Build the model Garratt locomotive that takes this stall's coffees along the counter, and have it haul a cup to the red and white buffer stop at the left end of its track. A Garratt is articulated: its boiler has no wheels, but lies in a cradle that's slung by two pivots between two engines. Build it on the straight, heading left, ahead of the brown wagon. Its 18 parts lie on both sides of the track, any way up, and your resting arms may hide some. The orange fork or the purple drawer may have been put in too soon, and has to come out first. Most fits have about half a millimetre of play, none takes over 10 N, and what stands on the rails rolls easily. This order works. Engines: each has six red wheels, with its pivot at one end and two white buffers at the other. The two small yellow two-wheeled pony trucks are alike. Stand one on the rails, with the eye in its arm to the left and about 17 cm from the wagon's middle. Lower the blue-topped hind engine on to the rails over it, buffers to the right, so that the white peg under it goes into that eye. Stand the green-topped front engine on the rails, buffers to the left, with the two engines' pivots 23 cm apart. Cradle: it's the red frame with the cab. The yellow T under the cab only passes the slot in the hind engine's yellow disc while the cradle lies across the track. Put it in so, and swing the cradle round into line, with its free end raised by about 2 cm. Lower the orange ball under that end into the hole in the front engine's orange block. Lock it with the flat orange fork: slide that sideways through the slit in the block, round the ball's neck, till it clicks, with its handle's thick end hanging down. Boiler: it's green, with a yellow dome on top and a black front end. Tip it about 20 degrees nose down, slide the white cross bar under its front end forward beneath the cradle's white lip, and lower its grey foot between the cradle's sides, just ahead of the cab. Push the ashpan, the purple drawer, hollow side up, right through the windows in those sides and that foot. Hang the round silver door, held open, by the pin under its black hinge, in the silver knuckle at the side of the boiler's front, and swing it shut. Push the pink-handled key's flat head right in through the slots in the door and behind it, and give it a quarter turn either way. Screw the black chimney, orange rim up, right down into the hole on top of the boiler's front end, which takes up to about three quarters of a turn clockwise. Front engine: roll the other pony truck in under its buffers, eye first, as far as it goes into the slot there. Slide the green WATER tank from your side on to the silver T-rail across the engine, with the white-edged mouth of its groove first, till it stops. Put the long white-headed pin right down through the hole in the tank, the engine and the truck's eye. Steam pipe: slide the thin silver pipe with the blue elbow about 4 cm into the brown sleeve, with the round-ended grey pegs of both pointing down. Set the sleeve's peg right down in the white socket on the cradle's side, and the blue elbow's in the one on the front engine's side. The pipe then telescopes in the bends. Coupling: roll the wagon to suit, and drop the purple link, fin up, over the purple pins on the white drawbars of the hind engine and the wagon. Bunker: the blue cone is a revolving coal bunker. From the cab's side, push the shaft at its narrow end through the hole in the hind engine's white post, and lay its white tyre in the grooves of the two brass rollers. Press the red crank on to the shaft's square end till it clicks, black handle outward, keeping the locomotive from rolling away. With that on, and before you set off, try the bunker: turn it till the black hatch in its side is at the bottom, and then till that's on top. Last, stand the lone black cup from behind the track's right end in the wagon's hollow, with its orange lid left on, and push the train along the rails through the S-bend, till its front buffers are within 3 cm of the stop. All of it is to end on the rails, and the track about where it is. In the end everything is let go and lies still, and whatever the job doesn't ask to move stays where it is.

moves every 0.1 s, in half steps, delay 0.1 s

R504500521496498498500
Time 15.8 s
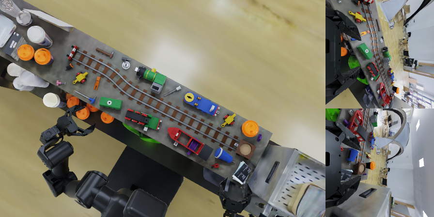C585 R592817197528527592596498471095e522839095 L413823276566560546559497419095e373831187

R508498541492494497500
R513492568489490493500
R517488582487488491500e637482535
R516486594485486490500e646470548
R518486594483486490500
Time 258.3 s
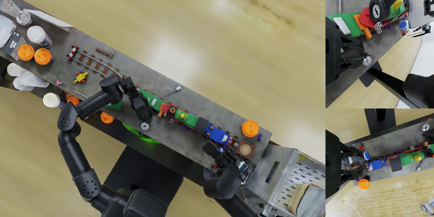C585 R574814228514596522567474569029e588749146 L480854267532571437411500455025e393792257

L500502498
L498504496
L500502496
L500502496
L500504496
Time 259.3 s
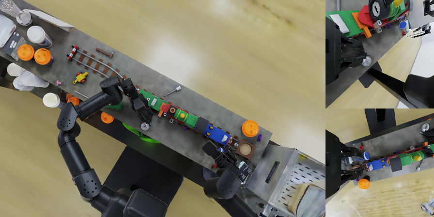C585 R574814228514596522567474569029e588749146 L481856266533571437411501454015e393793257

L500500500500500500489e500490502
L498500502502500500489
L498500502500500500489
hold
hold
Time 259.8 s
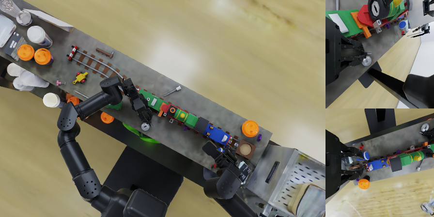C585 R574814228514596522567474569029e588748146 L481856266533570437411501455012e393792257

hold
hold
R500480500 L500486502506504499490
R500460500 L500470502513508495490
R497428506504500496500 L500448502517514492490
R493408507505500494500 L502434502521518488490
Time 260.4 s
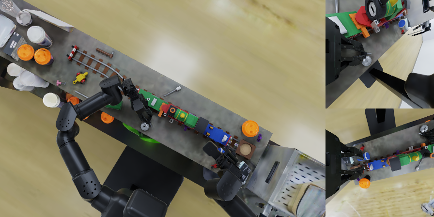C585 R573809228514597522567475569029e586745146 L480853266531573439409504458012e392790257

R470400515507500495500e463428506 L504418502528524485490
R448402521507500495500e455428521 L502406502532528483490
R412432529509500493500 L504392504538532482490
R384462536509498493500 L504382504542534480490
R371496539507498493500e409422565 L510396505543536478490
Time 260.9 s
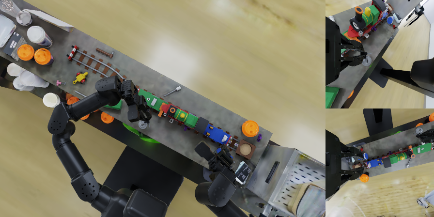C585 R559792232517595526567470568029e575729151 L480829266528585455404526489012e389782257

R365516540509498491500e406438572 L513416505543536476490
R394562531507500493500e430462557 L521442506543538478490
R423598522507502495500e449478545 L527456507545538479490
R467626507503502494500 L534474506543538478490
R499632494501502494500 L534482506543538478490
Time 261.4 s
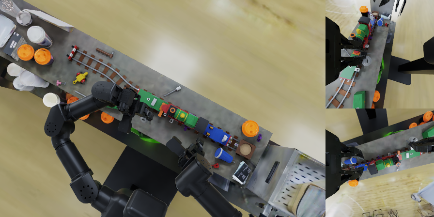C585 R538807239521592533565462565029e563722163 L485816269534592480414539533012e390778258

R503630490 L536490504541538478490
R501628488498500498500 L536492504541538478490
R499614490 L532496503538536482490
R497606488496498498500 L532494501536534482490
R499580494 L532494501534532482490e510524503
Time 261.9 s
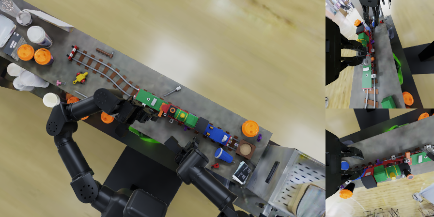C585 R539835239523591535565459564029e566730170 L493815272547589501437532571012e392779259

R497566490498500498500e515548526 L528496499534530484490e510530501
R498534496e515534514 L528498497530530485490
R495518493 L526498497528528485490
L524498499528526485490
L521500496526526487490
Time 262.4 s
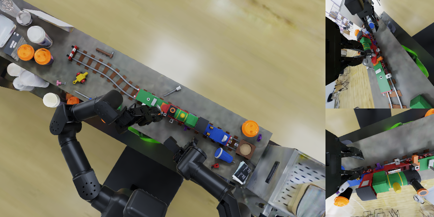C585 R539843238524591534564459565029e567737175 L499815273558581511458517589012e394785259

L517508496523524488490
L515516496521520488490
L511520493517518490490e478528484
L509520491513516491490e468512482
L498510496508508497490
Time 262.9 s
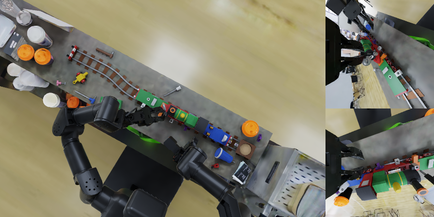C585 R539843238524591534564459564029e567737175 L504819274568571515478501597012e393793257

L499504494
hold
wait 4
L498496498
L496496498500498498490
L496496498e480480496
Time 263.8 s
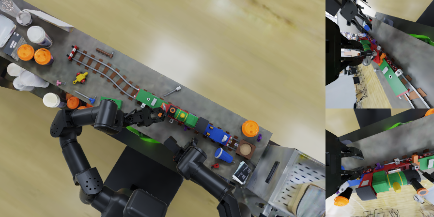C585 R539843238524591534564459564029e567737175 L503819273569571515479500598012e390793255

Le486482499
hold
hold
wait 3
L500506502502500502490
L500514504
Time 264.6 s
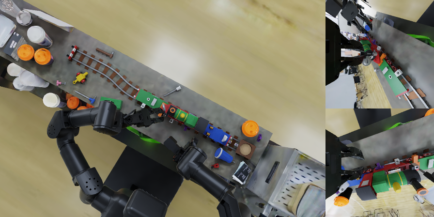C585 R539843238524591534564459564029e567737175 L503819273569571516478500598012e388791255

L502512502
L502514496e488492497
L502514496e487488495
L496510498
L498508498
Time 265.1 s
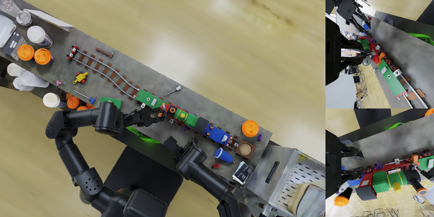C585 R539843238524591534564459564029e567737175 L503822273568571516478499598012e387790254

L500508500
L500510500
L498510500
L500510500
L500510500
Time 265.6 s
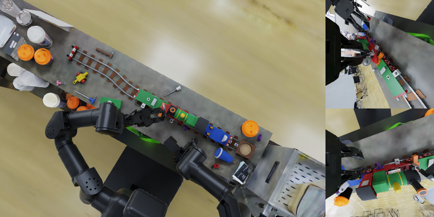C585 R539843238524591534564459564029e567737175 L503824273569571516478499598012e386790254

L500510500e490492497
L500508500e490490497
L498506500
L498504500
L500506500
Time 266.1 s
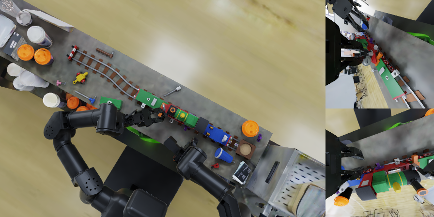C585 R539843238524591534564459564029e567737175 L503825273569571516478499598012e385789254

L500508500
L500508500
L500508500
L500508500
L498508500
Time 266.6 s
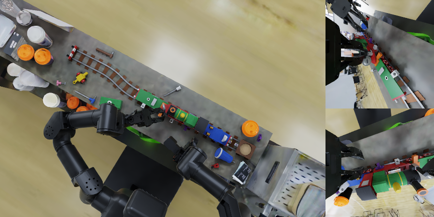C585 R539843238524591534564459564029e567737175 L503826273569571516478499598012e385790253

L498508500
L500508500
L500506500
L500504500
hold
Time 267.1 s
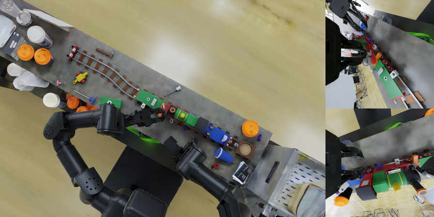C585 R539843238524591534564459564029e567737175 L503828273569571516478499598012e384790253

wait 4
L500500500500518498490
L500500500500534498490
L496500504500536500490
L495500506498538500490
L497500506498538500490
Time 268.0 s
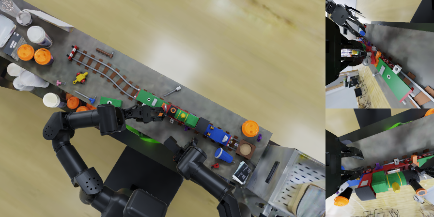C585 R539843238524591534564459564029e567737175 L503828273571570499502500600012e384790253

L498500504500536500490
L498500504500538500490
L500500504500538500490
L502500504500538500490
L502500502500538500490
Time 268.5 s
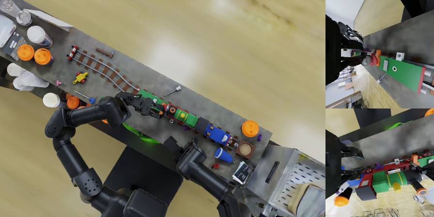C585 R539843238524591534564459564029e567737175 L503828273566570474537500593012e386789254

L502500502500522500490
L502498504
hold
hold
L500500500500500500514
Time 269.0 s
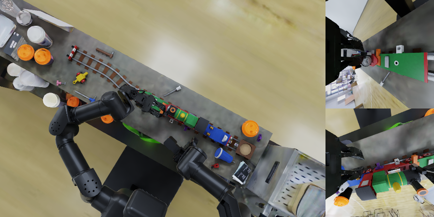C585 R539843238524591534564459564029e567737175 L503828273562570466549500587012e389789256

hold
L500498500500500500510
hold
hold
hold
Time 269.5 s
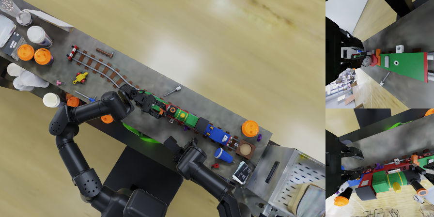C585 R539843238524591534564459564029e567737175 L503828274562570466549499587023e389789256

hold
L496494504
L489488507
L481480512
L476472516
L480476516
L485480512
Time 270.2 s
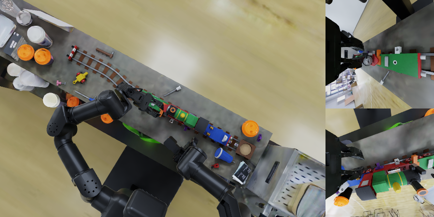C585 R539843238524591534564459564029e567737175 L499823275562570465549500587023e388787256

L491490507
L496494504
hold
hold
R504482498 L479492506502498500500
R508466497498500502500 L461486512504496502500
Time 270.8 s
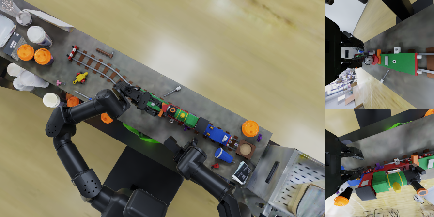C585 R539843238524591534564459565029e568736174 L497822276562570466549500587023e386786255

R514442498498500504500 L435478521505496507500
R520426500498500504500 L421472522505496509500
R524414503500500504500 L402466534507492511500
R526410503500500504500 L390464534507490511500
R545414497498500504500 L381468538509490513500
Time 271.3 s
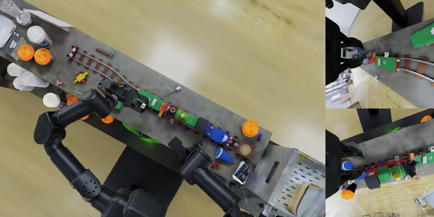C585 R543828235521593530565464567029e570731166 L478816282558576471545500589023e376780249

R559420492495502506500 L379474537508490515500
R580446482493502507500 L379482539508488515505
R595470478493502507500 L377488541510486515505
R590492471493502507500e533508431 L375496539510486517508
R577500472493502505500e519496438 L375500537508486519505
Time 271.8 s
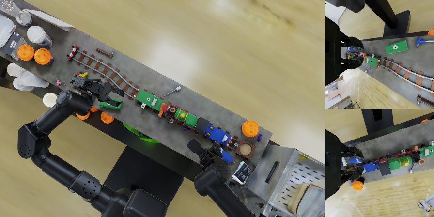C585 R561815232516596524567472569029e577732153 L448811291550585482537498593027e364771238

R565498479 L375504537508484519507
R548500485498500502500 L375504537508484519505
R523502490 L372504535508486521507
R511500493 L374504535508486521505e484448460
R500500498 L373504537508486521506e490440463
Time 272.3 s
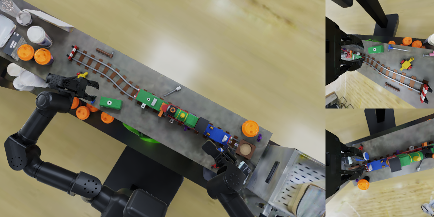C585 R573815228513597521568475570029e580732144 L414811301535594496525494597037e357764227

Re490484499 L372506535508486521500
Re488482499 L372516535508486519506
R504496500 L374522535508484519505
L380542531506486519500e509454489
L388558528506488517500e513452495
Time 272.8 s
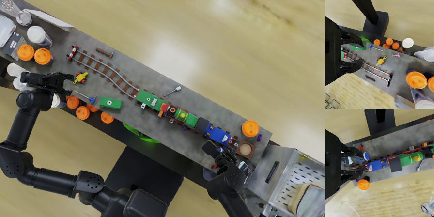C585 R573815228513597521568475570029e579730143 L387814310521598507516490598043e356756222

L389580522504488519500
L402594518502490514500
L412598519503490512500
L415600519503490512500e507518527
Re492488501 L426590516501492510500e509518527
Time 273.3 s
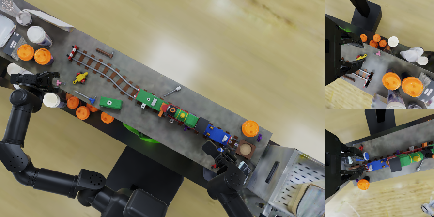C585 R573814228513597521567475570029e579730143 L362833317508599514509485598044e357753223

Re492488501 L431580509499494510500
R504498500 L449562509501496508500
L463548506501496506500
L482526502
L494512499
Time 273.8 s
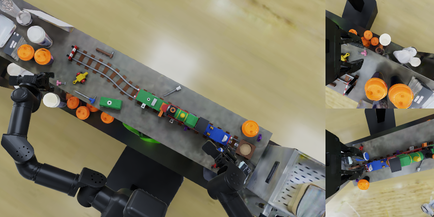C585 R573815228513597521567475570029e578728143 L349848320500599516505484599044e359758228

hold
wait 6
L502498500495498506500
L504498500491498511500
L514498501486496517500
L516498502482496520500
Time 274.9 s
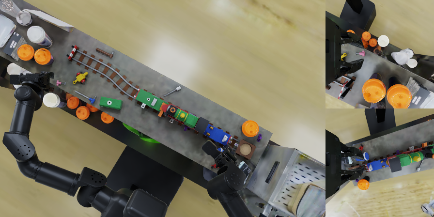C585 R573815228513597521567475570029e578728143 L348849320493599511504489599044e360760230

L522500504484496514500
L517502506489496511500e517520528
L508500505495498506500e512502517
hold
L496500498
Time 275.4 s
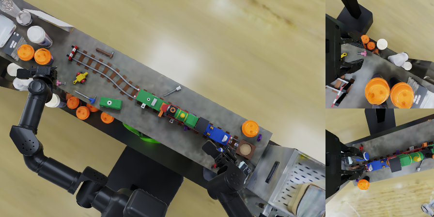C585 R573815228513597521567475570029e578728143 L351849321483598501502499600044e363766236

hold
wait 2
L498504500
L498510500
L496514498
L498516498
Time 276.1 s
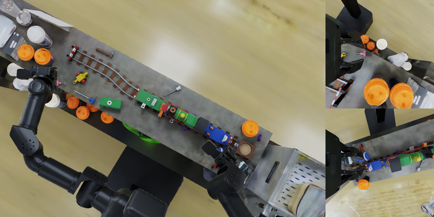C585 R573815228513597521567475570029e578728143 L351849321482598501502499600044e363765236

L498514498e509486509
L498514500e511480511
L490506497
L494510495
L498508498
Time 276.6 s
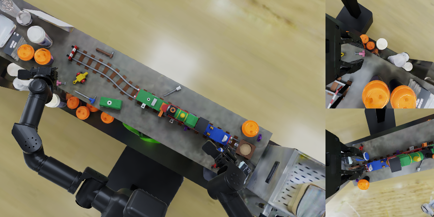C585 R573815228513597521567475570029e578728143 L350852321482598501502499600044e364763237

L498508500e511482509
L498508498e515476512
L490504497497502506500
L494506497
L500506498
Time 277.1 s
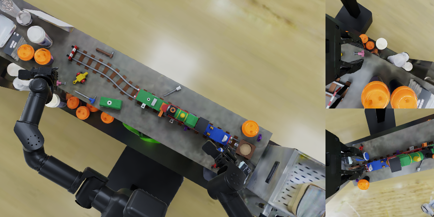C585 R573815228513597521567475570029e578728143 L350854321482598501503499600044e366761239

L500508498e509488507
L498508498e511488509
L492504497
L496506498
L500506500
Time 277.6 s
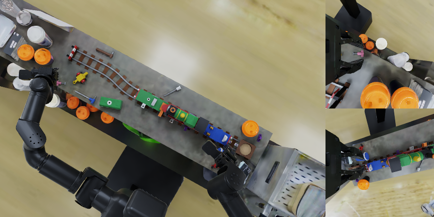C585 R573815228513597521567475570029e578728143 L349855321481598501503500600044e367760240

L500506500
L498508498
L498506498e506494505
L498504498500500500460e508492505
L496500498500500502460
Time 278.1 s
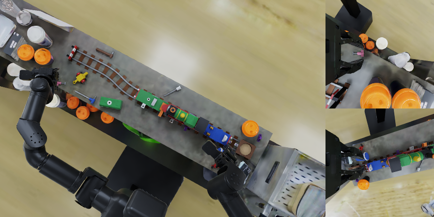C585 R573815228513597521567475570029e578728143 L350856321482598501503499600036e368760240

L498500498500500500465
L500500498498500500474
L500500498498500500474
L500502500500500500474
L500504498
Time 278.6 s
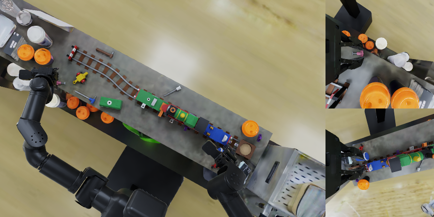C585 R573815228513597521567475570029e578728143 L349856321482598501503500600027e368759241

L500504498
L502502498
L502502498
L504502498
L504502498
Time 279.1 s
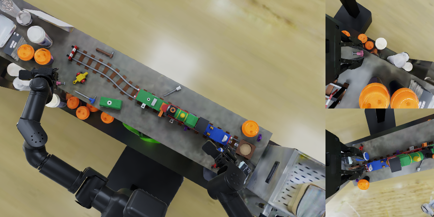C585 R573815228513597521567475570029e578728143 L349856321481598501503500600027e368758241

hold
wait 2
R510500515496496502506 L517492496
R523502529491490505506 L529482493500502500490
R536524538483484506519 L539470494500504500490
R544546541479480508516 L541466492500504498490
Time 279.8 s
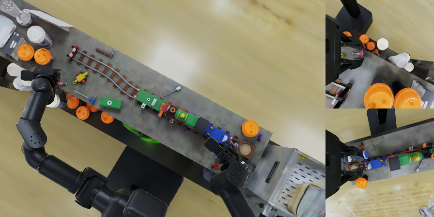C585 R576815234509598517562481576036e577730148 L354853319482598501504500600027e369754240

R535574530479482508526 L549462489500504498490
R524592517481484508519 L556456488500506498490
R512586505483486506521e516554540 L574448486500508498490
R508572501487492505513e515548530 L584442483498508498490
R498554502493494505512 L603442479498510498490e529436491
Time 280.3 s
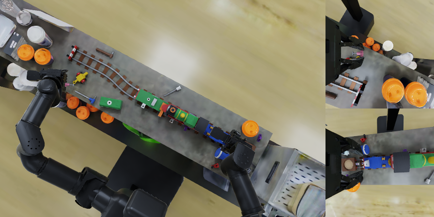C585 R582832239503600504551495586067e578737158 L370843315484599501508501600027e371744237

R500542500496496504507 L611446478500510496490e535436492
R502534500496496504508 L615462474498512498490
R504534498494496501506 L618476472498514498490
R504536498494496501508 L624488471498516496490
R500536498494496503506 L624494471498514496490
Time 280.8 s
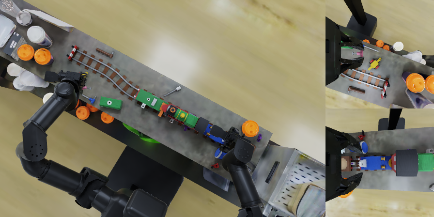C585 R583840240500600501548499588076e579742162 L396834310487599501516501599027e378734236

R500524496 L626500471498514496490e548476519
R500510496 L626502471498516496490e556474522
L622502469498516498490
L622502469498514498490
L624502469498514496490
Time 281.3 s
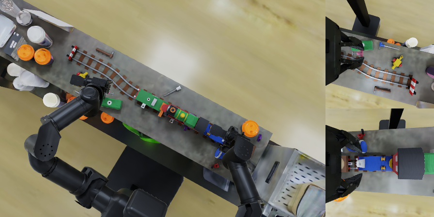C585 R583844240499600499547501588081e579744164 L427834303492600502527500596027e390729241

L624502471496514496490
L624502471496514496490
L624502473498514496490
L622502473500512498490e589488516
L622502473500512498490e593490512
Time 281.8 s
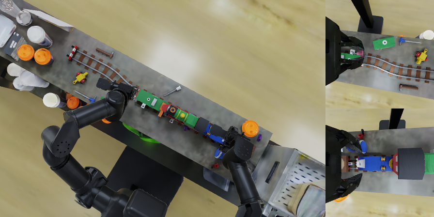C585 R583844240499600499547501588081e579744164 L458834295497600500538501593027e406727246

L615502476500512498490
L609502475498510498490
L601502479498508498490
L593502480500506498490
L570504483
